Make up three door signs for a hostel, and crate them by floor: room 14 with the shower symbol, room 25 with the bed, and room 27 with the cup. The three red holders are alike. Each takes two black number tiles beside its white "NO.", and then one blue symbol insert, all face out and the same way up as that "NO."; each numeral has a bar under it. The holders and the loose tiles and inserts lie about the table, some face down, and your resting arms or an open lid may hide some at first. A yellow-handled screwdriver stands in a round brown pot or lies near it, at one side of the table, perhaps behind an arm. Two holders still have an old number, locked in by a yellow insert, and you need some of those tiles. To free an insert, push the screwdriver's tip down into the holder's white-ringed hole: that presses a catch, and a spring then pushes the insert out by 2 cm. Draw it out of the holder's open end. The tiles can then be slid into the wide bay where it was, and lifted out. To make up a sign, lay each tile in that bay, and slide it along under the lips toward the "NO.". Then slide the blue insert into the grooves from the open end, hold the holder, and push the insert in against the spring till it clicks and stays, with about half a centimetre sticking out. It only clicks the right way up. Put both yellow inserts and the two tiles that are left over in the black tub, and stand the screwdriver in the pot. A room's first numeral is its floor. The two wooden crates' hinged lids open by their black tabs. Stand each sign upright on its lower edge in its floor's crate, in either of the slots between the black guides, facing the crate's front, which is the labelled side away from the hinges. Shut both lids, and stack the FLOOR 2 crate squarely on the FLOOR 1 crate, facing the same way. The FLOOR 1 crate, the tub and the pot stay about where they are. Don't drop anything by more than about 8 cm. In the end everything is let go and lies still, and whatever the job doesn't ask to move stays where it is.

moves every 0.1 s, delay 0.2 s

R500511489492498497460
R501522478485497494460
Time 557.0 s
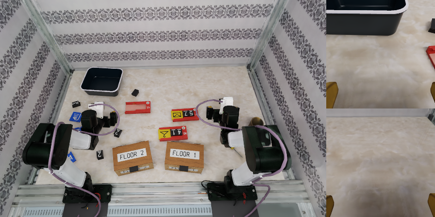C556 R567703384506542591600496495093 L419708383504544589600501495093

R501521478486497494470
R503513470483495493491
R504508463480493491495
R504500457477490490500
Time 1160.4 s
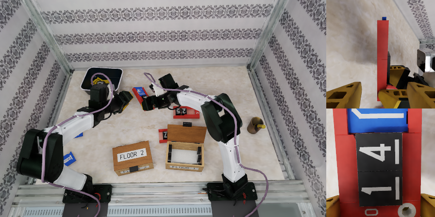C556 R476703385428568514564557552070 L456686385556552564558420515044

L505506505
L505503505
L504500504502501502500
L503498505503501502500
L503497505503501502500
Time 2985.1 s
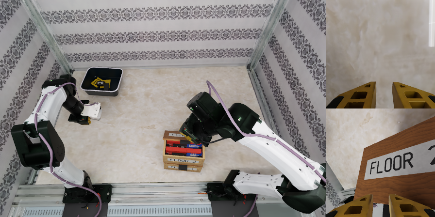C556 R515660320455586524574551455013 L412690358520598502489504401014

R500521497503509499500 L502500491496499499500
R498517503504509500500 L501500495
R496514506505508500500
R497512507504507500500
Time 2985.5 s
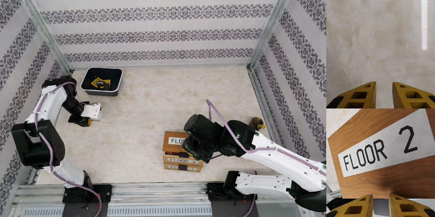C556 R517669313458588522574547452013 L413690356521598497489500401014

R498510508504506500500
R498508509505505501500
R498509507504504500500
R499506507504504500500
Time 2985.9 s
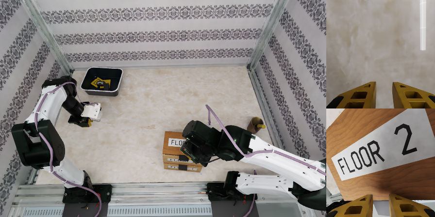C556 R516674312458588524572548450013 L413690355522598497490499401014

R498506507504504499500
R498506507504504499500
R499508507504504499500
R499508507504504499500
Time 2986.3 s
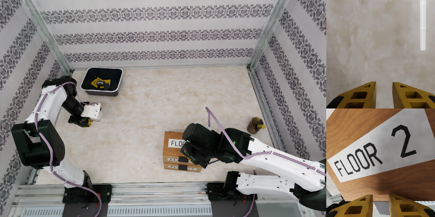C556 R516676312458587524572548450013 L413690355522598497490499401014

R500508507503504498500
R501507507503503497500
R502508506502503496500
R503508506502503496500
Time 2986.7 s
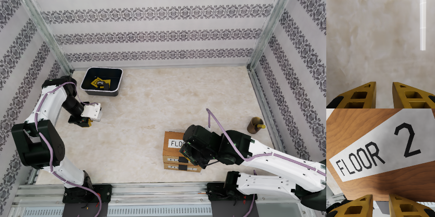C556 R515676312455586526570552451013 L413690355522598497490499401014

R503508506502504495500
R503508506502504495500
R503507505502503495500
R504506504501503496500
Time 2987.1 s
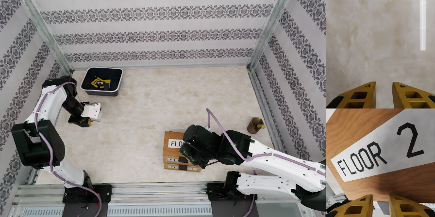C556 R515676312455585527570552451013 L413690355522598497490499401014

R504506503501502496500
R504505502500501496500
R504505501500501497500
R504505500499500497500
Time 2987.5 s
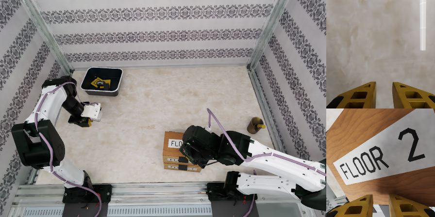C556 R515676314456585530569553451013 L413690355522598497490499401014

R503505500499500497500
R503505499499500497500
R503505499499500497500
R503505499499500497500
R503505499499500497500
R503505499499500497500
R503505499499500497500
R509498496497499494500
R514491493496498491500
R515469494496494492500
R516448494497489495500
